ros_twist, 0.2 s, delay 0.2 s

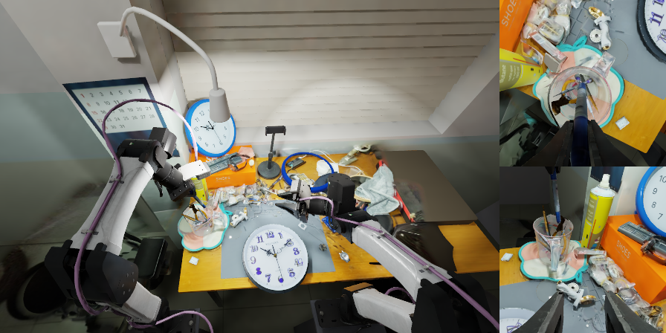R 287 -94 232, 36 89 -26, 93 -33 15, 27. L 320 187 255, 16 -33 -93, -89 -46 1, 9. Camera -66 27 822, 65 -4 -76, -6 -100 0

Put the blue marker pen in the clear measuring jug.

right_twist: {linear: {x: -0.002, y: 0.001, z: 0.001}, angular: {x: 0.00, y: 0.00, z: 0.00}}
right_gripper: {position: 0.028}
left_twist: {linear: {x: -0.003, y: 0.000, z: -0.135}, angular: {x: 0.00, y: 0.03, z: 0.00}}
left_gripper: {position: 0.005}
